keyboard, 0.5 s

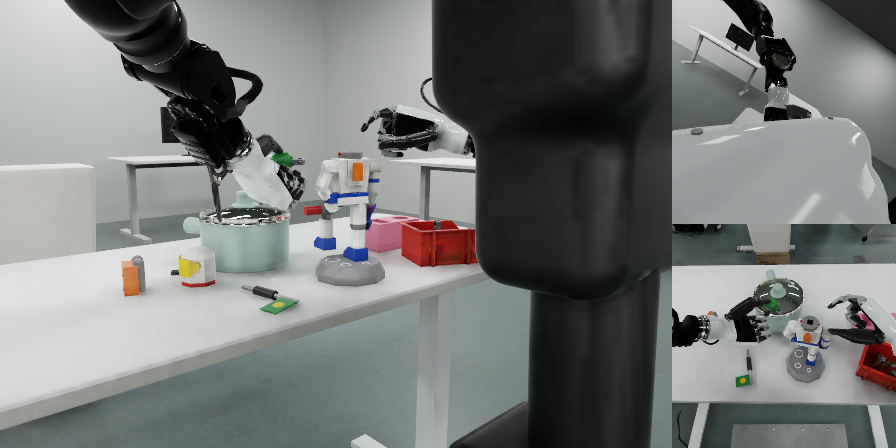R 63 14 905, -73 -6 -68, -56 -51 65, 42, tips -68 128 182, -65 183 195, -65 125 142, -84 131 131, -103 137 119. L -93 54 876, 12 -25 96, 1 97 25, 28, tips 38 113 195, 41 174 210, 45 124 155, 66 127 146, 87 134 139. Camera 254, 0 18 98, 100 0 0

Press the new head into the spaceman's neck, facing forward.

R> d18 f48 w19 k28 e8 l4 z7 index 0 1 0 L> d18 r30 w20 i13 e11 j38 x28
